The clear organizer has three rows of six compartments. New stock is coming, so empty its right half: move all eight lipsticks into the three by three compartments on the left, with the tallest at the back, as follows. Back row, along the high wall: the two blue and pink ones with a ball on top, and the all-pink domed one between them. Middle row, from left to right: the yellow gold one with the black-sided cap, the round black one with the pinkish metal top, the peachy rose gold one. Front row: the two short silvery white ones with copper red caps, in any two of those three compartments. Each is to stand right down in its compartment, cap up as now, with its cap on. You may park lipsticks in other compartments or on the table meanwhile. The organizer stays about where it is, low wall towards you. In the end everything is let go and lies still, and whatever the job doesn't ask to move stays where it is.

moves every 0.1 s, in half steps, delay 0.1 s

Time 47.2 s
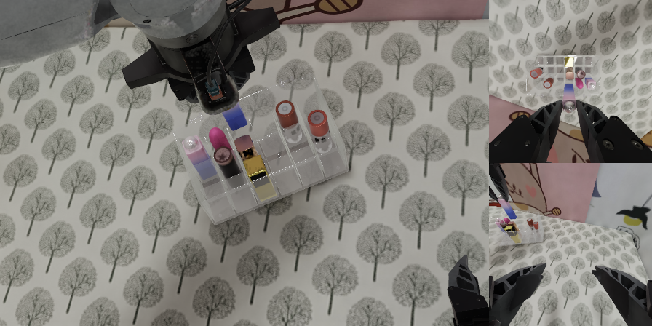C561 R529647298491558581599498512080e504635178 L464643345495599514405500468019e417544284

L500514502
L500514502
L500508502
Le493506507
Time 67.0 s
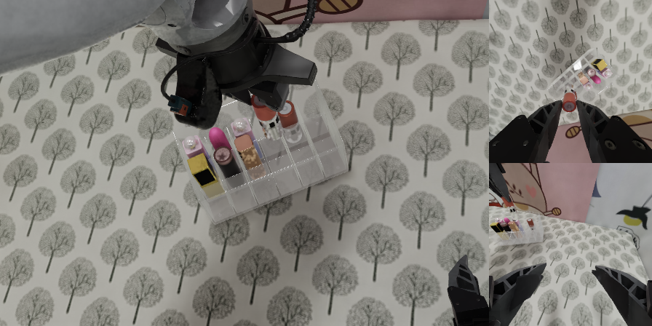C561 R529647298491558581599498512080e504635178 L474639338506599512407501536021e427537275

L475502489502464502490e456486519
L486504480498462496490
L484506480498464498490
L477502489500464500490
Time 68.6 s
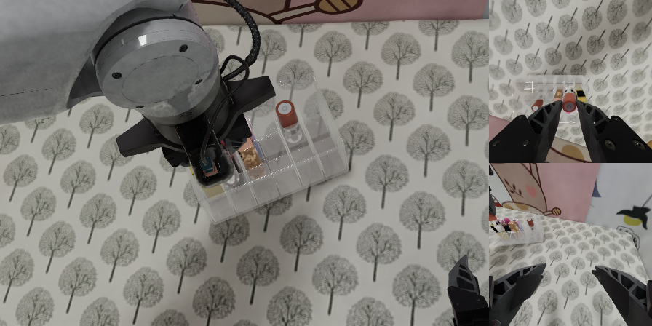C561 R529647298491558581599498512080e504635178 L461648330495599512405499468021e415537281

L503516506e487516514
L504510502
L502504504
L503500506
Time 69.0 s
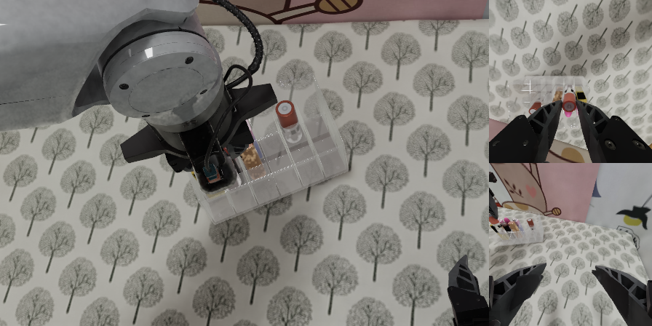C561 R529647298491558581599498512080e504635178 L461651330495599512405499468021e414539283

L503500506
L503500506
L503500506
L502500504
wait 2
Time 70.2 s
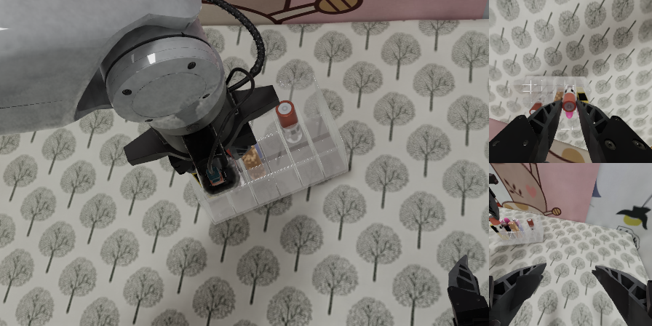C561 R529647298491558581599498512080e504635178 L462652330495599512405500467021e414540283

L500524500e493518513
L496530498e492522515
L500528496
L500524498
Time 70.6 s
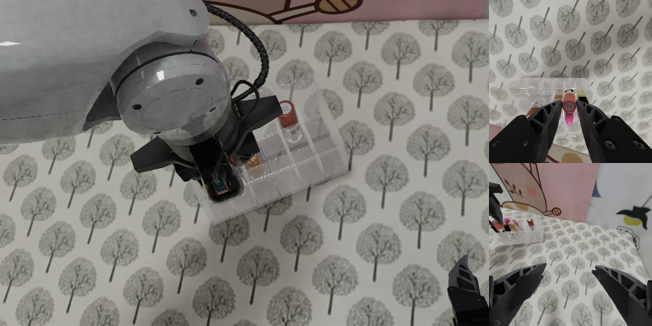C561 R529647298491558581599498512080e504635178 L462657330495599513405499468021e413543285

L498520500
L496518498
L498510498
L498510498
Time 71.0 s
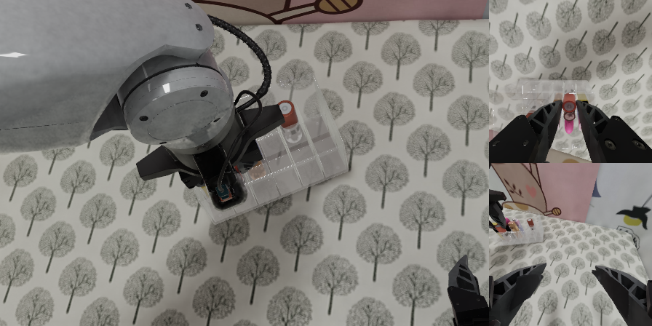C561 R529647298491558581599498512080e504635178 L462660330495599512405500468021e414545286

L498514500e491512509
L498518500e491516509
L502512496
L502504498
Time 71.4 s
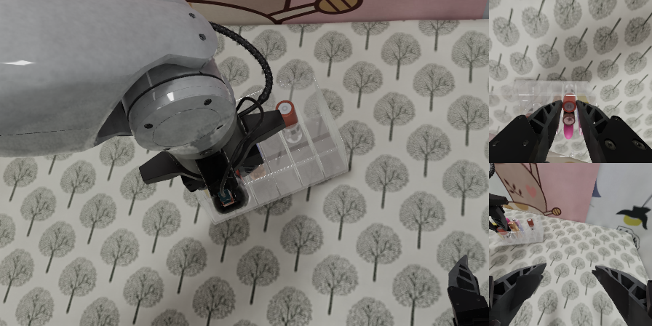C561 R529647298491558581599498512080e504635178 L461663330495599513405499468021e413548287

hold
hold
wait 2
L500498498502502500514
L500498498502502500505
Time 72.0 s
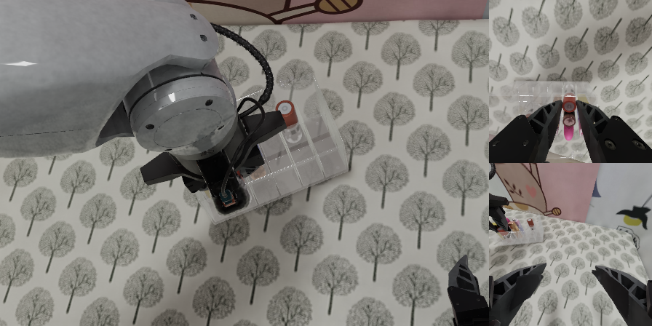C561 R529647298491558581599498512080e504635178 L461663330495599513405500468022e413548287

L500486500500500500510
L500476502
L500458502
L498446500
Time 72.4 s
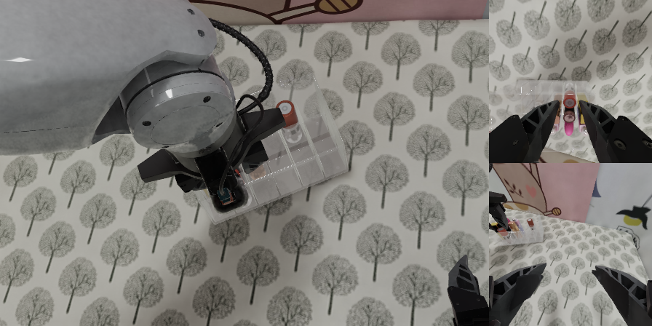C561 R529647298491558581599498512080e504635178 L461660330495599513405499468032e413546287

L507454509504500500500
L514468518506500501500e498494498
L528486537506500501500e515522504
L542498551506500499500
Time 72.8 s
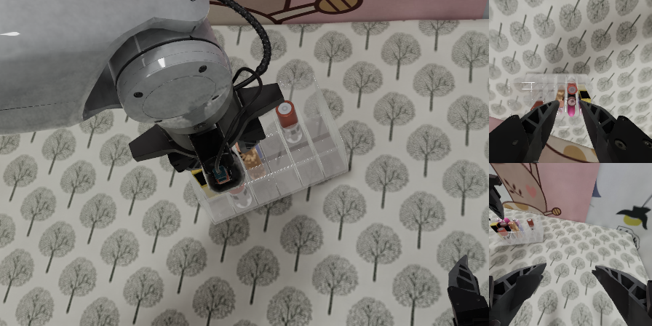C561 R529647298491558581599498512080e504635178 L463652333494599515405499468032e412543286

L528502533
L524504531504500502500
L526504537504500504500
L528504537506500501500
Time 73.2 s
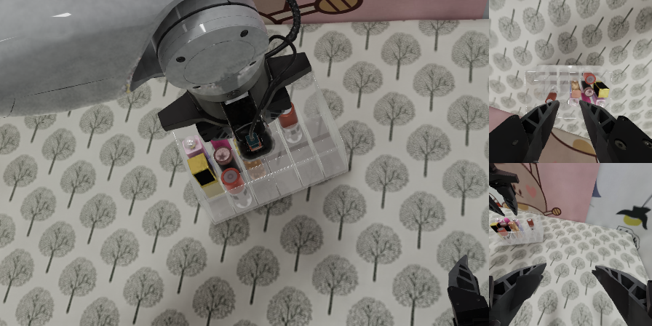C561 R529647298491558581599498512080e504635178 L470652341494598518405500468032e418550286

L515504522e503530508
L510504517e499530508
L516504514
L516502516502500500500
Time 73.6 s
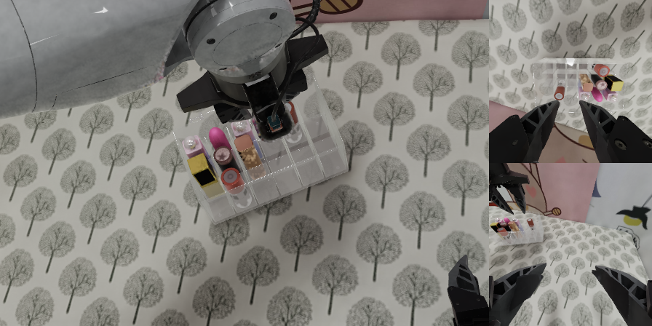C561 R529647298491558581599498512080e504635178 L473652346493598520405500468032e421556287

L514502515
L510504513
L506504513502500502500
L507504511
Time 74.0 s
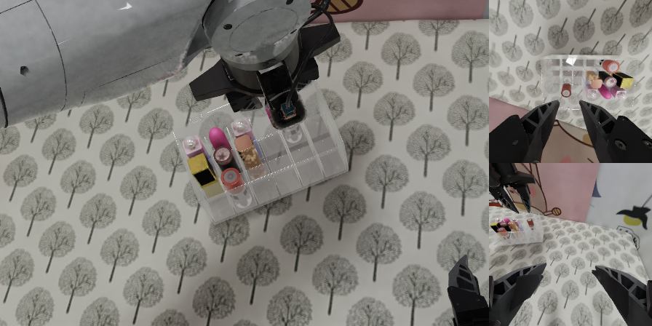C561 R529647298491558581599498512080e504635178 L476652349493597521405500468032e424561286

L507502511e502526502
L505502509502500502500e496520504
L508504499
hold
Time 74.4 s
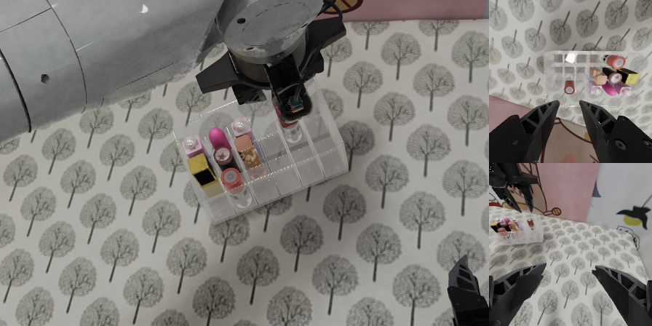C561 R529647298491558581599498512080e504635178 L477652351492597522405499468032e425565286

hold
hold
L500520498
L500540498
L500550498
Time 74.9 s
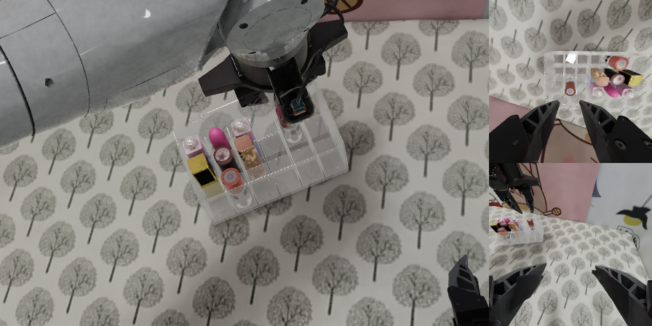C561 R529647298491558581599498512080e504635178 L478655351492597523405500468032e426567286

L498548500
L498530500e494524503
L498516498e491514505
L502506498500498496481
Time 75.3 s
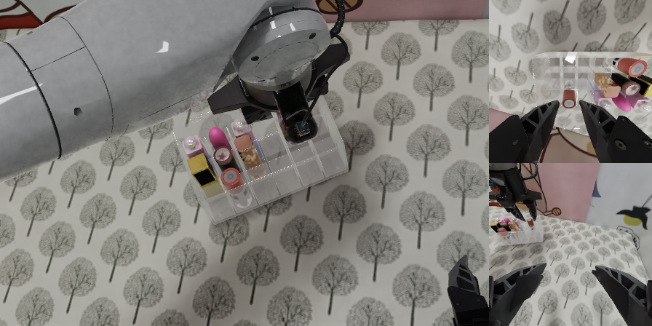C561 R529647298491558581599498512080e504635178 L477662351491597523405499468032e426572286

L500502500500500498481
L498498502500500500490
L498498502502500500493
L500498502500500500493
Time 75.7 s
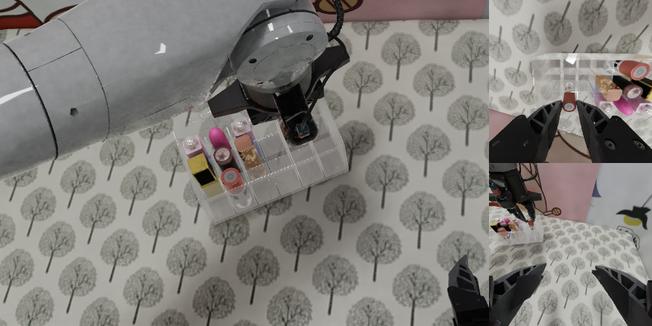C561 R529647298491558581599498512080e504635178 L477663350492597523405500468021e426573287

L500498502500500500493
L502478502500500500479
L504458502
L501426506
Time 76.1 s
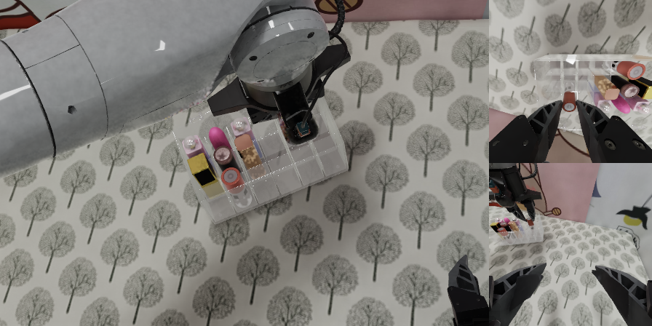C561 R529647298491558581599498512080e504635178 L478660350492597523405500468021e425571287

L498408504
L500398504
L502398504
L495426495e474460505
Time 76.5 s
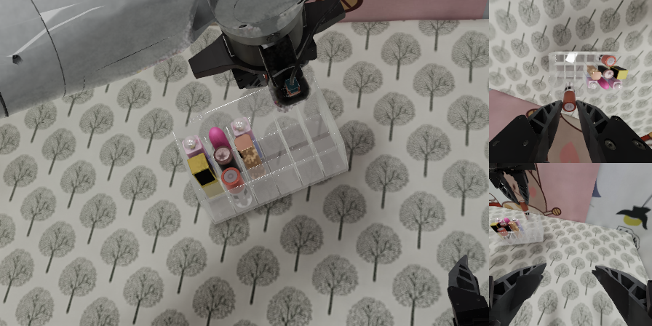C561 R529647298491558581599498512080e504635178 L478643350492597522405499468021e422561287

L490452485e465464508
L483486456
L473504441
L474508451
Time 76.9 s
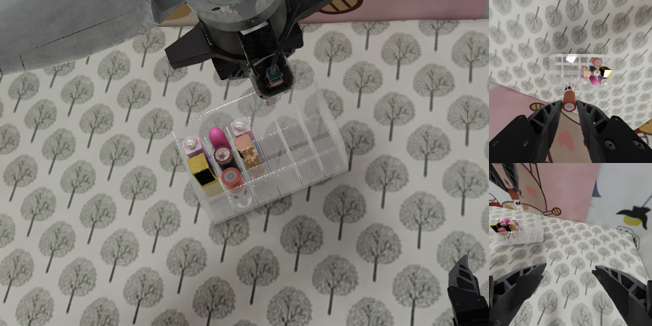C561 R529647298491558581599498512080e504635178 L476635347492597523405500467021e417554288

L477516454
L477526454
L475530457
L481518474
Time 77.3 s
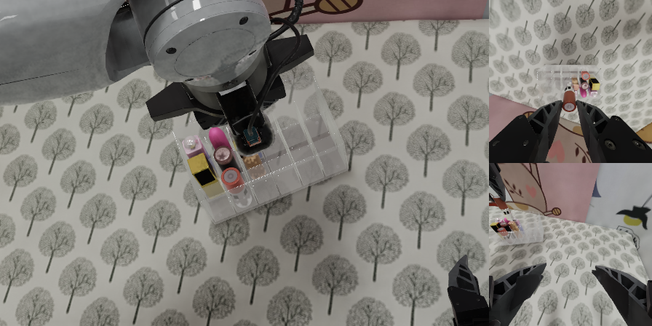C561 R529647298491558581599498512080e504635178 L470640335493597523405500468021e408548289

L491522491
L496526500
L496528500
L498522500
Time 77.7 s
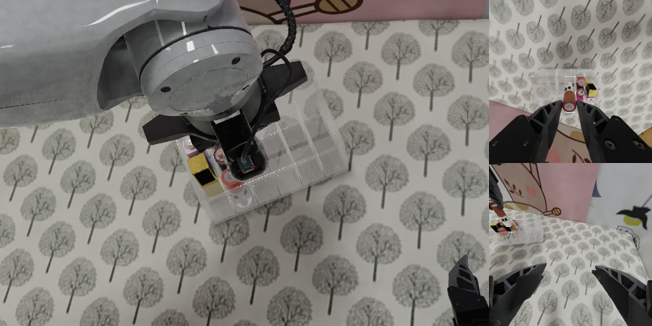C561 R529647298491558581599498512080e504635178 L468644333492597523405500468021e406549290

L498520500
L498518500
L498518500
L500516502
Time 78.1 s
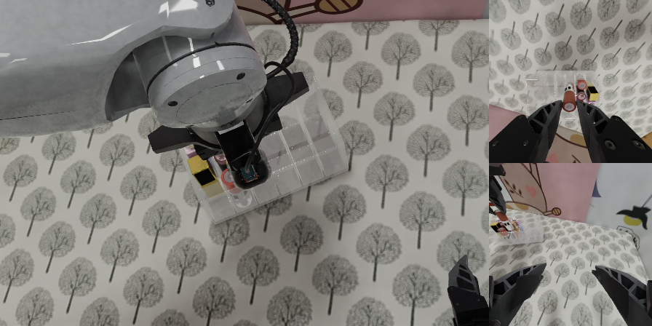C561 R529647298491558581599498512080e504635178 L468647333492597523405500468021e407551290

L498516502
L498512502
L498508500
hold
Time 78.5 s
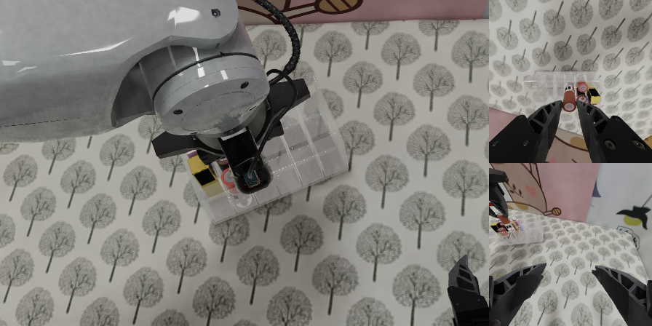C561 R529647298491558581599498512080e504635178 L468650333492597523405500468021e407552291

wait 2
L502506496
L503508492
L503510492
L502510496
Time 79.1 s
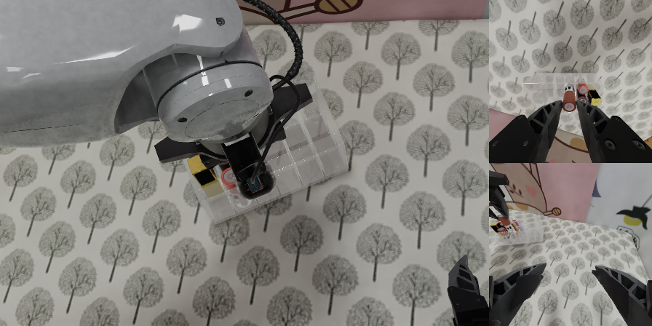C561 R529647298491558581599498512080e504635178 L469651332492597523405500468021e407552291

L500518500
L498526500
L498530500
L500528502
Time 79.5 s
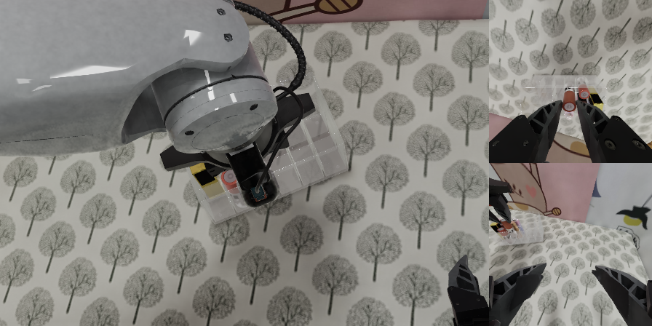C561 R529647298491558581599498512080e504635178 L469655332492597523405500468021e408555291

L500524502
L500522500
L500516500
L500514500500498500504
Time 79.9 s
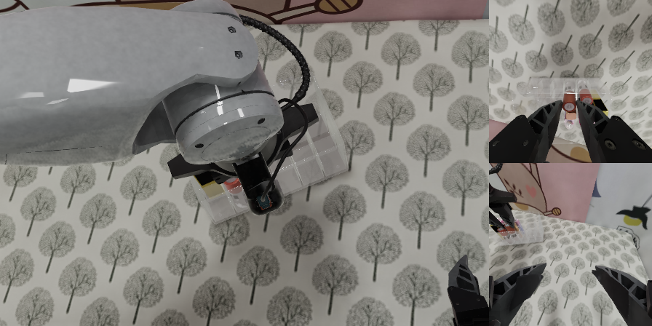C561 R529647298491558581599498512080e504635178 L469660332492597523405500468021e409558291

L500514500500498500490
L500516502500500500493
L498512500500500500493
L498506500500500500493
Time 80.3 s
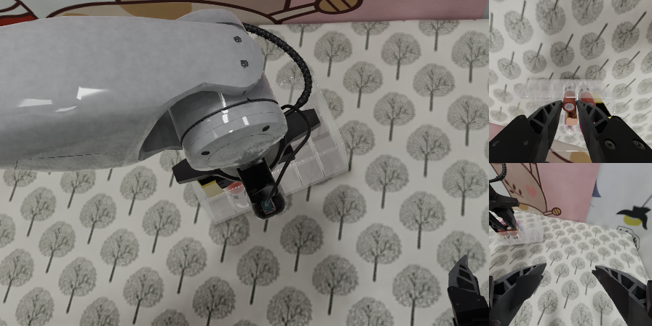C561 R529647298491558581599498512080e504635178 L469662332492597523405500468021e410559292

hold
hold
hold
L498498500500500500514
L500498500500500500505
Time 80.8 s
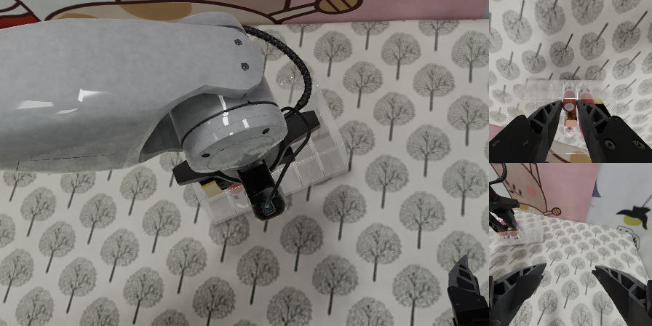C561 R529647298491558581599498512080e504635178 L469663332492597523405500468023e410559292

L500486502500500500505
L500476502
L500452500
L500434498
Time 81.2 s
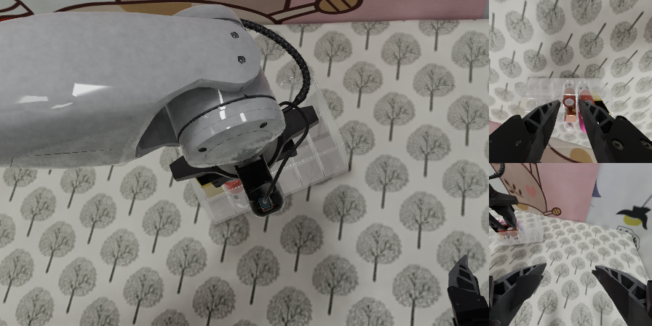C561 R529647298491558581599498512080e504635178 L469660332492597523405500468029e409557291

L490422501502500498530
L478420501500500498530
L462418498500500500535
L454416499500500500521
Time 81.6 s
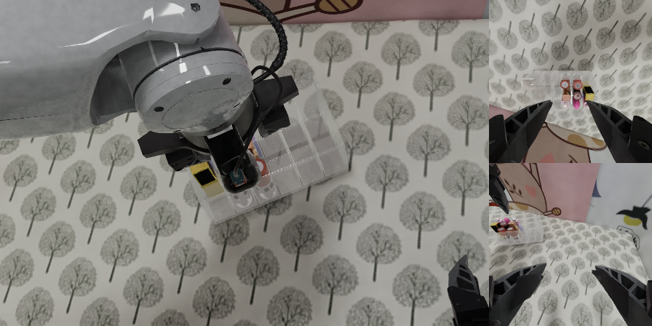C561 R529647298491558581599498512080e504635178 L465645332492597523405500468062e403549290

L462434498500500500511e449468492
L476452501e463482494
L491478495
L498490498
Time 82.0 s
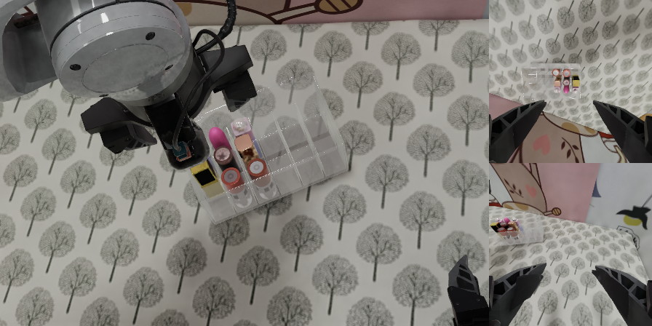C561 R529647298491558581599498512080e504635178 L458634332492597523405500467077e395542289

hold
hold
hold
hold
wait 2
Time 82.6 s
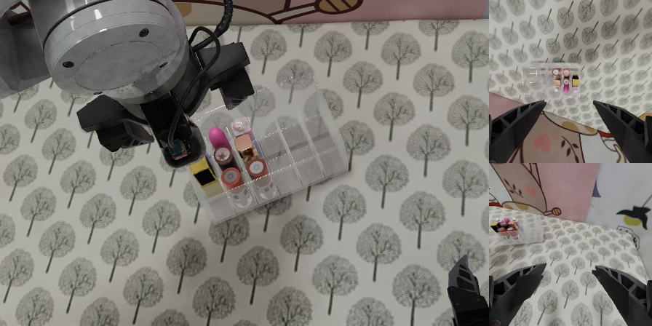C561 R529647298491558581599498512080e504635178 L458633332492597523405500467077e394542289

hold
hold
hold
hold
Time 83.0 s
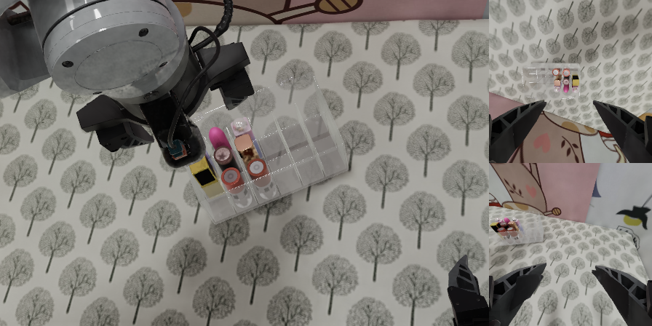C561 R529647298491558581599498512080e504635178 L458633332492597523405500467077e394542289

hold
hold
hold
hold
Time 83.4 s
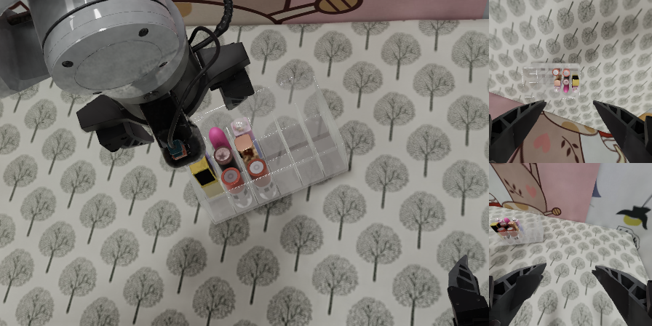C561 R529647298491558581599498512080e504635178 L458633332492597523405500467077e394542289

done
